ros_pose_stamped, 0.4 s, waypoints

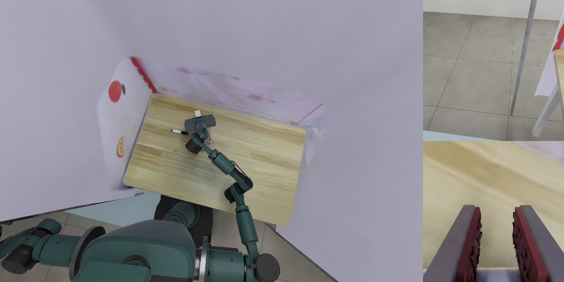R 613 -89 130, 54 18 -82, 31 -95 0, 14. L 341 487 351, 92 -1 -38, 0 -100 1, 86. Camera 275 -195 1177, 20 2 -98, 9 -100 0
right_pose: {position: {x: 0.6125, y: -0.0886, z: 0.1299}, orientation: {x: -0.943, y: -0.150, z: -0.293, w: 0.049}}
right_gripper: {position: 0.0143}
left_pose: {position: {x: 0.3408, y: 0.4875, z: 0.3512}, orientation: {x: 0.832, y: 0.001, z: 0.555, w: 0.005}}
left_gripper: {position: 0.0860}

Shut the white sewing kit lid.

right_pose: {position: {x: 0.5934, y: -0.0941, z: 0.1347}, orientation: {x: -0.945, y: -0.146, z: -0.288, w: 0.048}}
right_gripper: {position: 0.0154}
left_pose: {position: {x: 0.3408, y: 0.4876, z: 0.3511}, orientation: {x: 0.832, y: 0.001, z: 0.555, w: 0.005}}
